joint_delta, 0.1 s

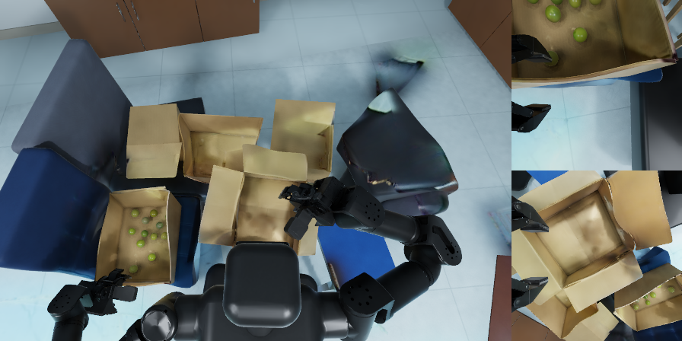R joints -56 -61 44 -146 3 22 85, 331 -103 477, 25 38 -89, 49 74 45, 59. L joints 77 46 46 -102 -31 -31 -50, 102 537 125, 13 -13 -98, -98 14 -15, 58. Camera 23 6 1370, 43 0 -90, -1 -100 0

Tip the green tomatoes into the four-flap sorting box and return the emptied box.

R500500500500500500500499 L488506482512494507510476
